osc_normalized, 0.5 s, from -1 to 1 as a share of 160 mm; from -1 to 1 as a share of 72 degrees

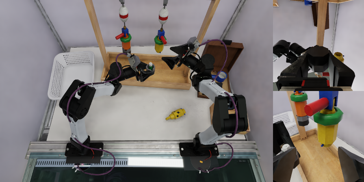R 417 -141 294, 57 80 19, 82 -58 -3, 79. L 379 -53 208, 31 -94 10, 95 31 -1, 46. Camera -180 3 948, 50 2 -87, 0 -100 -2

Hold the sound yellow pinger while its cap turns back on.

[0.245, 0.202, -0.005, -0.007, 0.003, 0.094, -0.63, 0.316, -0.118, -0.085, 0.008, 0.010, -0.006, 0.28]
